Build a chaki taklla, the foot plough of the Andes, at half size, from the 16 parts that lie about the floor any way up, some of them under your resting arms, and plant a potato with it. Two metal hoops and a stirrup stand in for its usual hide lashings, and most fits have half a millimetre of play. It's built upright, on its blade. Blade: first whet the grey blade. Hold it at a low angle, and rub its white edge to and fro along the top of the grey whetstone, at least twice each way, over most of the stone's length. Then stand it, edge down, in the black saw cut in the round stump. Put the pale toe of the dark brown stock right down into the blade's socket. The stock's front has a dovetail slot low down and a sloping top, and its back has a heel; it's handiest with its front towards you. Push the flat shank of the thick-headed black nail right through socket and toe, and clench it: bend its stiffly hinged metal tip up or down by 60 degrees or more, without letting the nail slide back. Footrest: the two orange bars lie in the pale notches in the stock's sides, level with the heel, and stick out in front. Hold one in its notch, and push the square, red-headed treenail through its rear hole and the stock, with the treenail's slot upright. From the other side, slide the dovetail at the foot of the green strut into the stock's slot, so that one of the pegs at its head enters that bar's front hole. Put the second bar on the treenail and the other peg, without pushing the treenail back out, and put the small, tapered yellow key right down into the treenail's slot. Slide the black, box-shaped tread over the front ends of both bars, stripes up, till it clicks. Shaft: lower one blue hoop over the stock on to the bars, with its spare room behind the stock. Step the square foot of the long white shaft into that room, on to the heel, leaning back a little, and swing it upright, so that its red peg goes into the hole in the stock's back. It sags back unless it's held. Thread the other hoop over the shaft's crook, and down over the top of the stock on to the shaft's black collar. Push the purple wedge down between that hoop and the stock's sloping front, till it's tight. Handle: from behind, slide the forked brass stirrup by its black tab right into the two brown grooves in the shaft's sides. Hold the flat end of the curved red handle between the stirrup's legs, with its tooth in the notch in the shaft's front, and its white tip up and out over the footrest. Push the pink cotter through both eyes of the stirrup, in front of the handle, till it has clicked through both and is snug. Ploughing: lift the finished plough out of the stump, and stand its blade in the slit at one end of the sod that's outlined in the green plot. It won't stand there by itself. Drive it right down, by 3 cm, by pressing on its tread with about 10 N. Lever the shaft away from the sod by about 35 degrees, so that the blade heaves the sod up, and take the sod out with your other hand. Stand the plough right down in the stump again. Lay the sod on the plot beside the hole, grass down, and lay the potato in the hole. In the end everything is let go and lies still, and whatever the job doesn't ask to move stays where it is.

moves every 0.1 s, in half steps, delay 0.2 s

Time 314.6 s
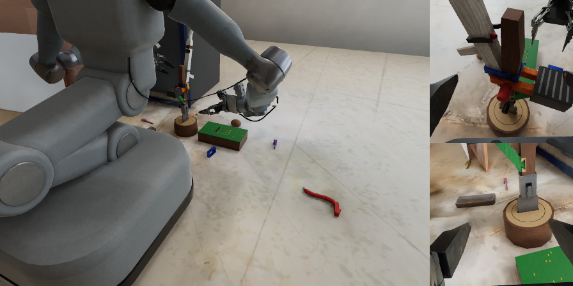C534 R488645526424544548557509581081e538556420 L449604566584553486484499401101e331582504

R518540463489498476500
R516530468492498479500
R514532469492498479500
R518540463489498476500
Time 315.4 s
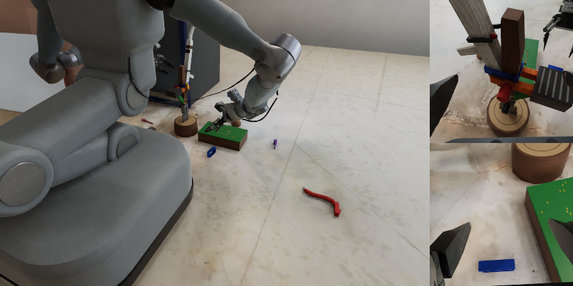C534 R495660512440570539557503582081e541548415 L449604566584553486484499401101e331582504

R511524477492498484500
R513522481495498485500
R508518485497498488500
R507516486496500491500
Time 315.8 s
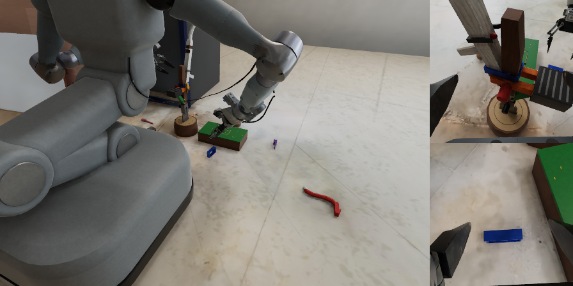C534 R499668505451581532556501583081e542546414 L449604566584553486484499401101e331582504

R506510490497500493500
R506506493497500495500
R505506496497500495500
R505506496497500495500
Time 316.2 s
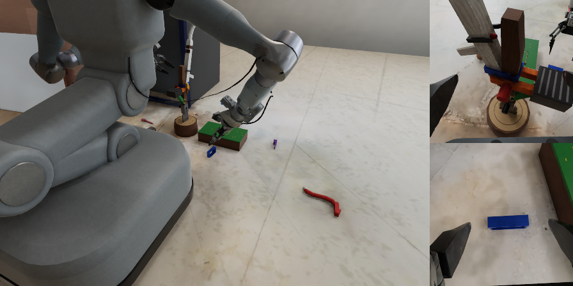C534 R500671502455584530555500583081e542546413 L449604566584553486484499401101e331582504

R505506496499500494500
R505506497
R502504499499500498500e496506495
R504500503
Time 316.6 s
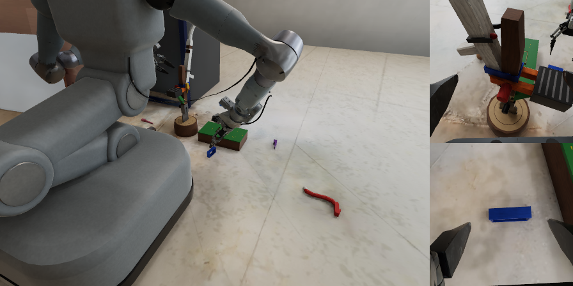C534 R501673500459587528555499583081e542546413 L449604566584553486484499401101e331582504

R502496508
R502496508
R502496508
R502496508
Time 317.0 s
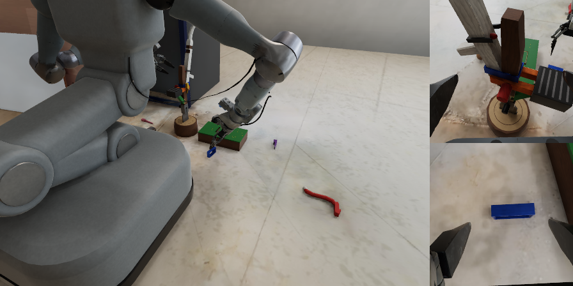C534 R501674499459587527555499584081e541546413 L449604566584553486484499401101e331582504

R501496506
R500498504
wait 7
R494524507
R490550511503500501500
R485562509
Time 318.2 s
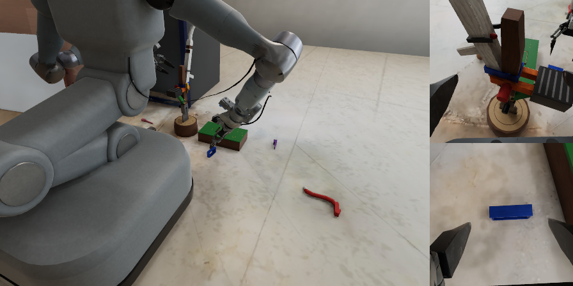C534 R501674500460587528555499583081e541547413 L449604566584553486484499401101e331582504

R487564506500500500500
R492538506
R496522500
R496520502
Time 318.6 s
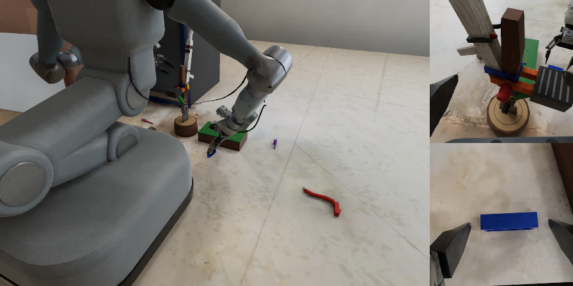C534 R498685503458586529555498583081e537556417 L449604566584553486484499401101e331582504

R494514501500498500460
R498506496500498500460
R503502496500500500460
R500502496500500500460
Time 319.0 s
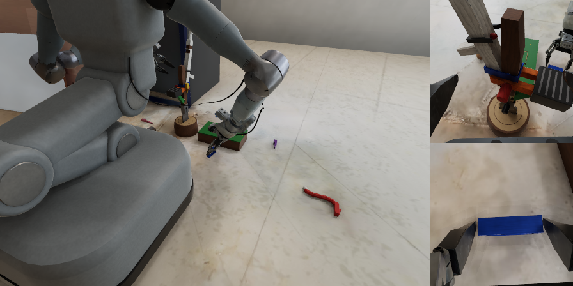C534 R497687504459586529555498584064e535558418 L449604566584553486484499401101e331582504

R500502496500500500460
R500502496500500500460
R500480496
R500458496
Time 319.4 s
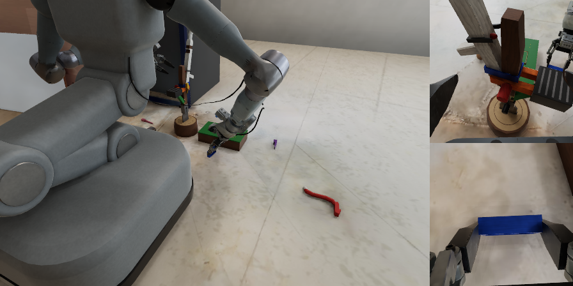C534 R497687504459586529555498584058e536558418 L449604566584553486484499401101e331582504

R500448500
R496452502
R496472497
R499490498
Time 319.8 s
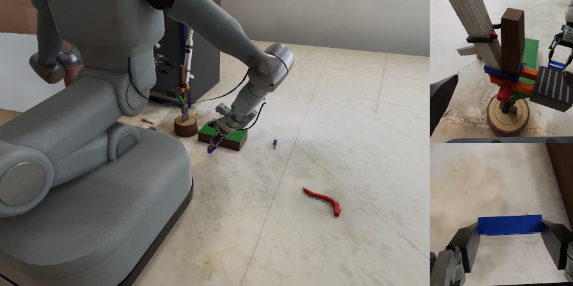C534 R497679504459586529555498583058e538554416 L449604566584553486484499401101e331582504

hold
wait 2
R499484507507494497490 L501482502502494495500
R497466517514488493490 L503466505502488490500
R494446529524484489490 L503446505500482487500
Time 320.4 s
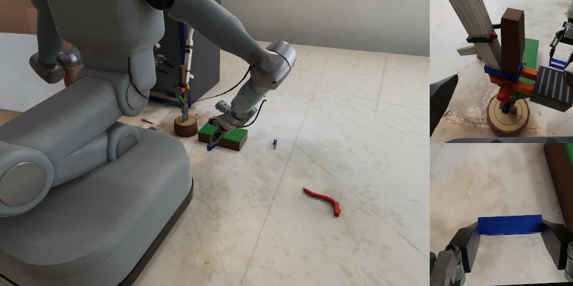C534 R497677504459586530554497584058e539551415 L449603566584552487485500401101e331582503

R493436537529482486490 L504434509500478482500
R488430536529480486490 L504428509502476481500
R488430536529480486490 L503428507500476482500
R489428538529480486490 L503432505500478482500
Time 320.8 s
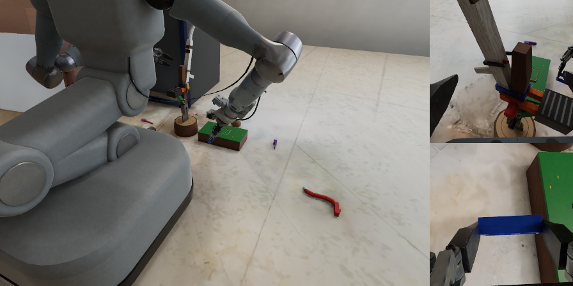C534 R497667510463584539544478587058e542545413 L449592568590543499499501400101e333584495

R488430536529480486490 L503438505501480484500
R489430538532480487490 L502454504501484488500e506504466
R488432536530480488490 L501464502502488490500e499500478
R492460519516488492490 L500484500500494496500
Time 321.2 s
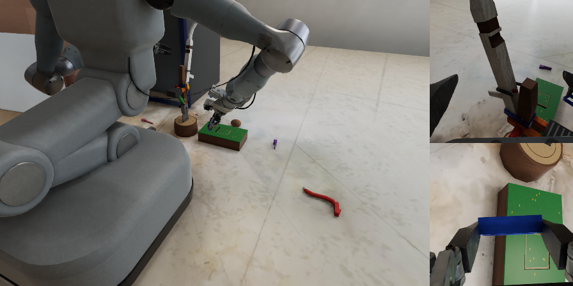C534 R496653518465578552527456585058e544538411 L450580570594532514514500401101e337587484

R492458521518488491490 L501494497
R495444531525484488490
R494458520516488492490
R493456523518488491490
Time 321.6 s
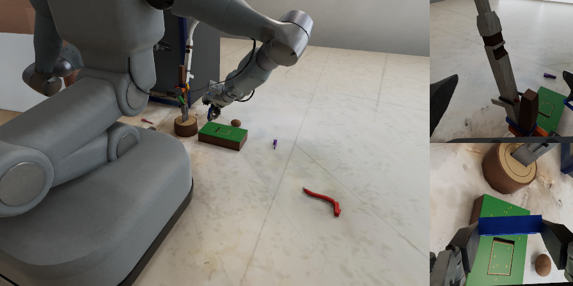C534 R495642524465572560514441579058e546534410 L450576570594529518518500402101e337587482

R495442531525484488490 Le487494506
R496456524518488491490 Le486494507
R496456524518488491490e498494492
R495442531525484488490e498492492
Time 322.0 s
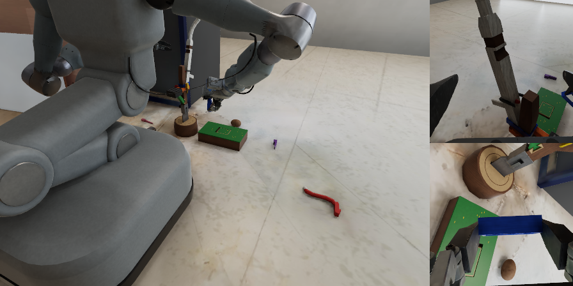C534 R494633529464565566502429571058e547530409 L450576571594529518519500402101e336587482

R495458522517488494490
R494460520516488492490
R496444529525484488490
R496454524518488491490 Le484492508
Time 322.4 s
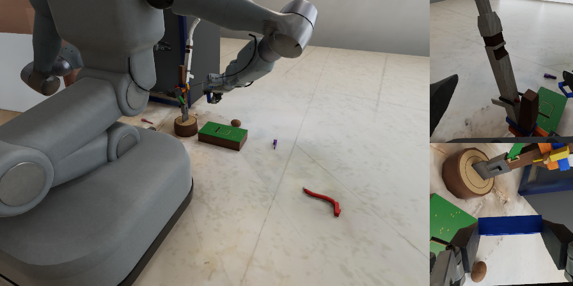C534 R493623534461558571491421560058e547529408 L450576570594529518519500402101e335586482

R496458524518488491490 Le482492509
R494444529525484488490
R499456522518490491490
R498456523518488491490
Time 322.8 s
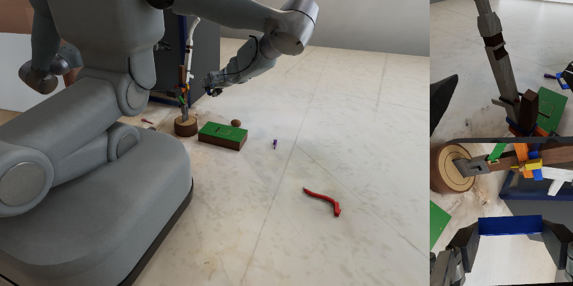C534 R492614539458550576480414546058e547527409 L450576570594529518519500402101e333585483

R492444530525482488490
R499456525518490491490
R500458524518490491490 Le485492509
R497444530525484488490 Le483490510
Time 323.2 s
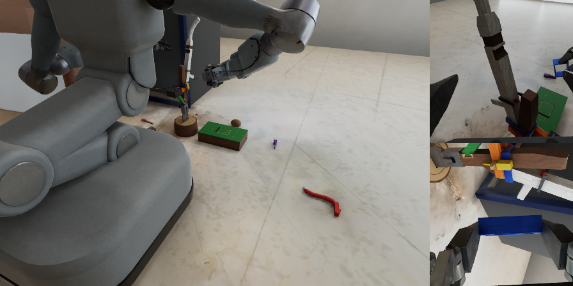C534 R491604545454542578470410530058e548527409 L450576570594529518518500402101e333585483

R501458526518488491490
R499458525518488491490
R495446531525484488490
R499456527518490491490
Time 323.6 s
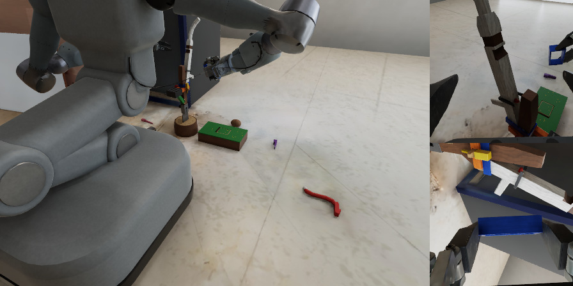C534 R490595549449535579461409515058e548527410 L450576570594529518518500402101e331584484

R500458524516490492490
R496444529524484489490 Le486492509
R501456526518490491490 Le485492509
R501458526518490491490e496526511
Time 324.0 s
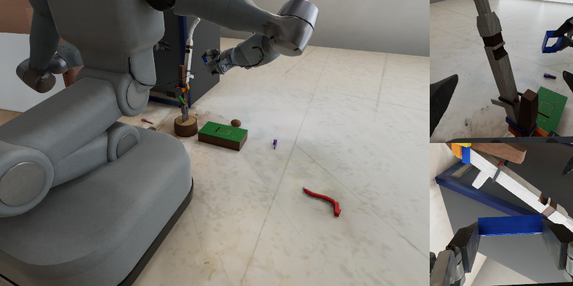C534 R488585554444527578454411497058e548530412 L450576570594529518519500402101e330584484

R494446529525482488490e495536518
R500456524518490491490
R503458525518490491490
R496446529525484488490
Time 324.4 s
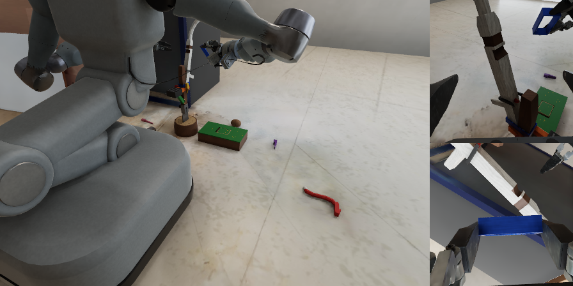C534 R487575559438520576449417480058e547535415 L450576570594529518518500402101e329583485

R501458526518490491490 Le488492508
R501458526518490491490 Le486492509
R497446530525484488490
R500456524516490492490
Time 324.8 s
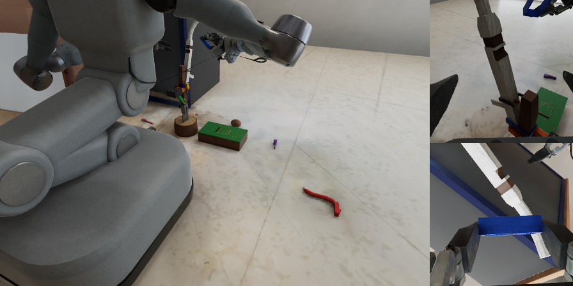C534 R487566563433514572445425464058e547539419 L450576570594529518519500402101e328582486

R503458525516490492490
R496446529525484488490
R499458525518488491490
R500462524516488492490 Le488492508
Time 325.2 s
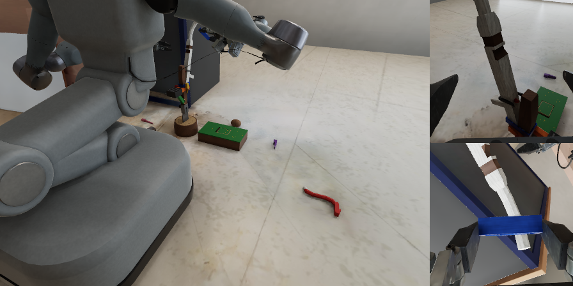C534 R486557568426509567444436447058e547543426 L450576570594529518518500402101e327582486

R497452530524484489490 Le486492509
R499460525516490492490
R501460526516490492490e505494544
R496456524521486488490e506492555
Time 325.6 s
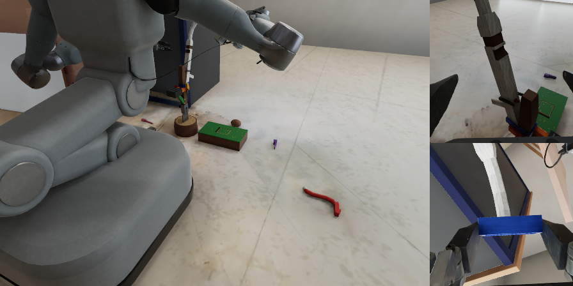C534 R485547573421505561446448434058e547546436 L450576570594529518518500402101e325581487

R499458525518490491490
R497468521514490493490
R494476520514490493490
R494474520514492493490 Le490492507
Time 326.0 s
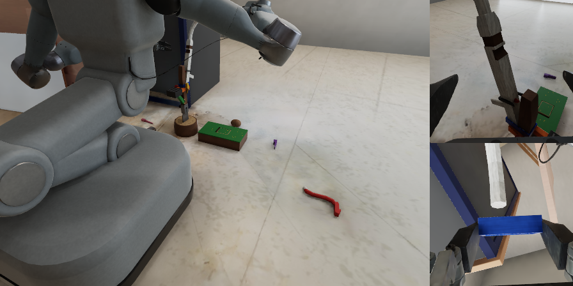C534 R484539577416503554449461423058e548545445 L450576570594529518518500402101e325581487

R496484515509494496490 Le488492508
R493500508504496498490
R491512504
R489516501
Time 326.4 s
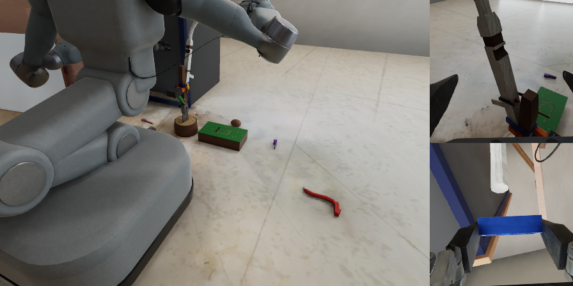C534 R483535580413502550452469418058e547545451 L450576570594529518518500402101e324580488

R489514501502498499490
R489516501
R487516502
R492512502
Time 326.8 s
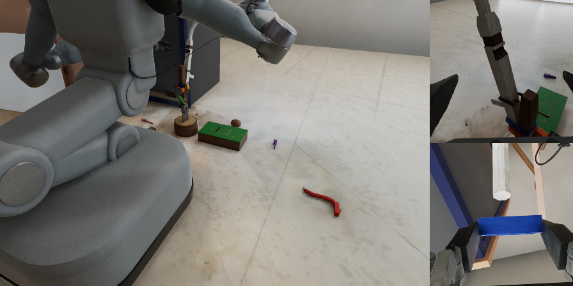C534 R481537580413502549452471417058e547546452 L450576570594529518518500402101e324580488

R496508500 Le492494506
R498504501 Le492494506
R498504501
hold
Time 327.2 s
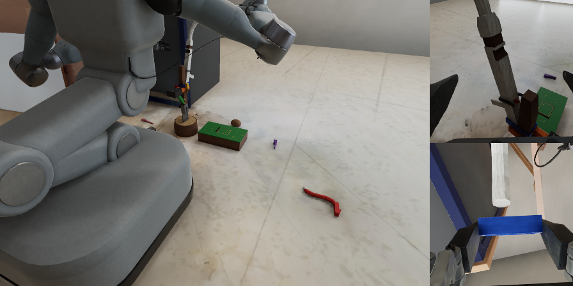C534 R480538580413502549453471417058e547547452 L450576570594529518518500402101e323579488

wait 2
R498508501
R498514501
R497516499499500503490
R497512499
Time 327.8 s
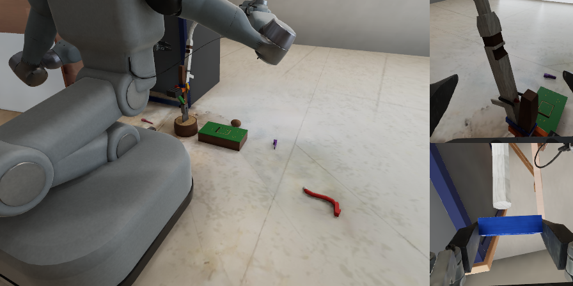C534 R480539580413502549453471417058e546547453 L450576570594529518518500402101e323579488

R496512500
R492510502
R489514501
R491514500
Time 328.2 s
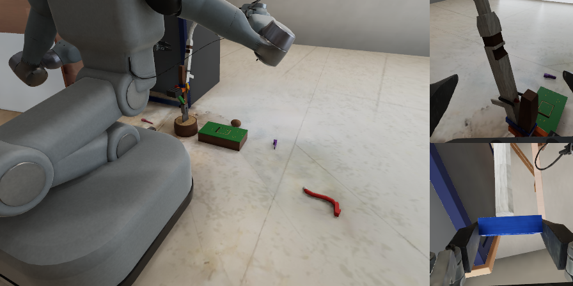C534 R479541581413501549453470417058e546548452 L450576570594529518518500402101e323579488

R494508501
R493506499499500498490
R491510500
R488512499498498496490
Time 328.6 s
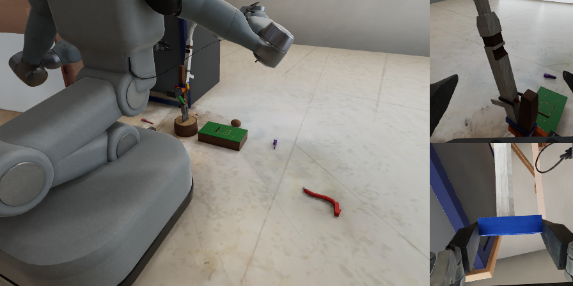C534 R478544581413501549453470417058e545549453 L450576570594529518518500402101e323579488

R489514501
R494504501
R494506501497498499490
R492508502496498497490
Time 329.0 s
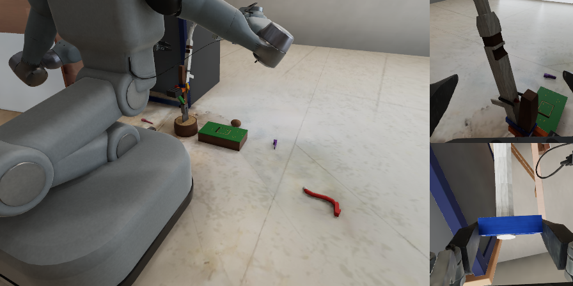C534 R476546581413503549453470417058e545549453 L450576570594529518518500402101e323579488

R491510500498498496490
R491510500498498496490
R494506501
R494506501498500496490
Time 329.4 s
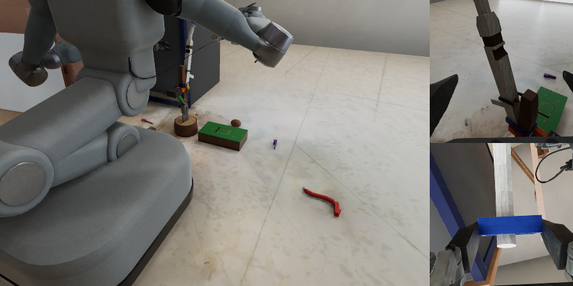C534 R475548581412506548453469417058e545549454 L450576570594529518518500402101e323579488

R494510501497498495490
R490508498497498495490
R491508500497498493490
R491512500494496492490
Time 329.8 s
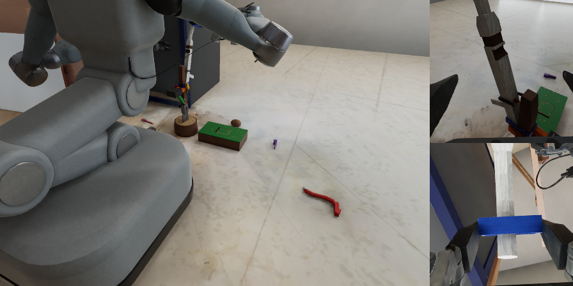C534 R473550581412509547453469417058e545549455 L450576570594529518518500402101e323579488

R496504500
R495504498498498496490
R495512498497498493490
R495508498497498495490
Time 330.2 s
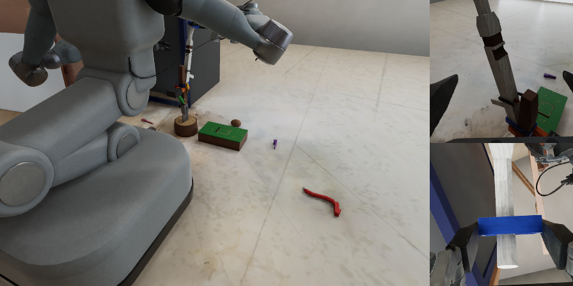C534 R472552581412514545453469417058e545548456 L450576570594529518518500402101e323579488

R494504501497498495490
R491508500495496494490
R493504499
R495506498498498496490
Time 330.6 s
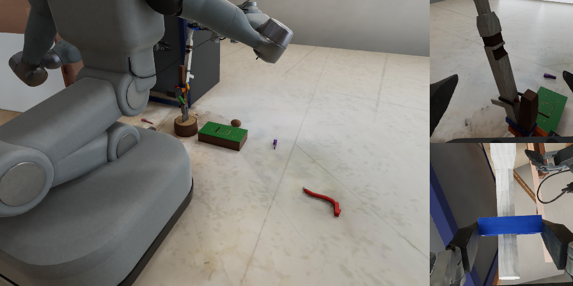C534 R471554581412519544452469418058e546547457 L450576570594529518518500402101e323579488

R495512498497498493490
R495510498496496491490e508478512
R493508499496496491490e509476514
R497510499494498492490
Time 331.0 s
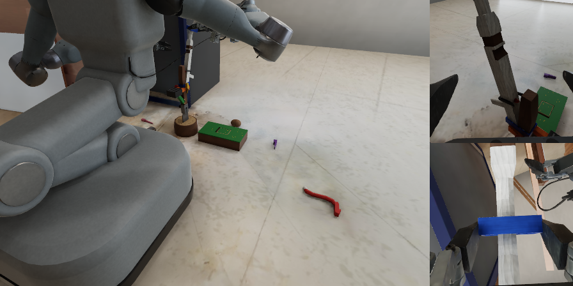C534 R469556581412524541453469417058e546545459 L450576570594529518518500402101e323579488

R499514498494498492490
R498512496496496491490
R496510497496496491490
R495510498495496494490
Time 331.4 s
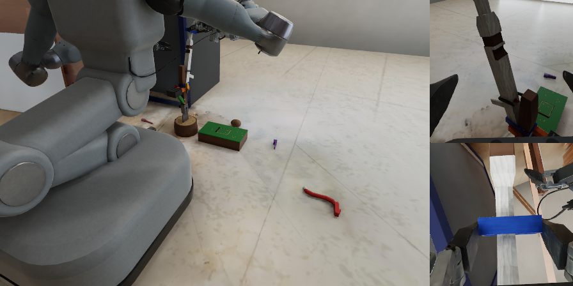C534 R468559581413530539453469418058e547542462 L450576570594529518518500402101e323579488

R495510498495496494490e508474512
R496512497494498492490e510468511
R501510497496498491490
R500510496496496491490
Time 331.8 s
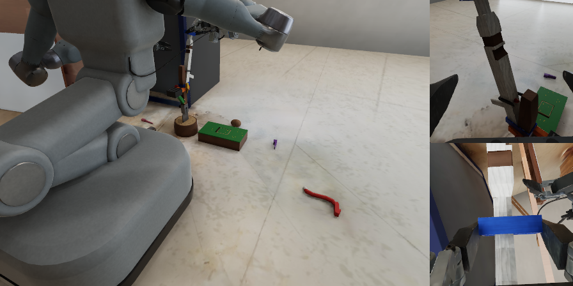C534 R467561580414536535453468418058e548539464 L450576570594529518518500402101e323579488

R498508496496496491490
R497506499494498492490
R498506496495498494490e506468513
R498506496497496493490e509464514
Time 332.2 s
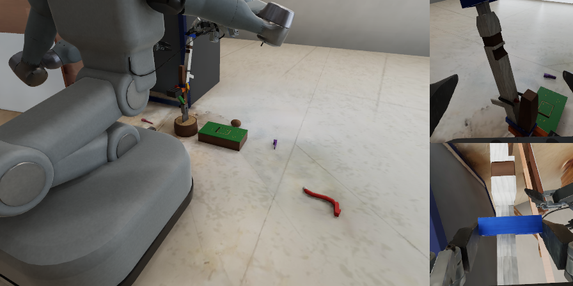C534 R467563580416543532452469418058e548536466 L450576570594529518518500402101e323579488

R505510497495496489490
R503510496495498494490
R496510495496498495490
R497512495e504478505
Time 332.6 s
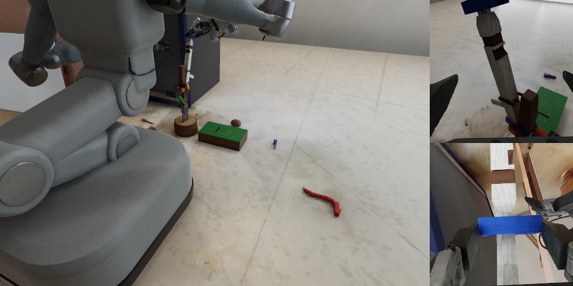C534 R467565579418549529453469418058e549531469 L450576570594529518518500402101e323579488

R496508495e507476501
R502512495
R499510494
R497510493
